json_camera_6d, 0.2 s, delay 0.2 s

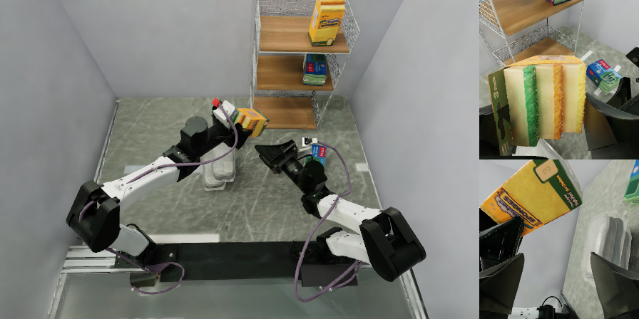R 75 -27 866, -61 -71 36, 22 28 93, 85. L 7 -112 839, 73 -55 41, 68 63 -38, 63. Camera 951, 1 -51 -86
{"right": {"position": [0.075, -0.027, 0.866], "rotation": [0.763, -0.646, 0.012, 0.221, 0.279, 0.935], "gripper": 0.085}, "left": {"position": [0.007, -0.112, 0.839], "rotation": [0.047, -0.554, -0.831, 0.681, 0.626, -0.379], "gripper": 0.063}}

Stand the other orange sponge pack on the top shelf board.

{"right": {"position": [0.077, -0.027, 0.873], "rotation": [0.213, -0.589, -0.779, 0.761, -0.400, 0.511], "gripper": 0.085}, "left": {"position": [0.004, -0.103, 0.860], "rotation": [0.327, -0.768, -0.550, 0.611, 0.616, -0.498], "gripper": 0.050}}
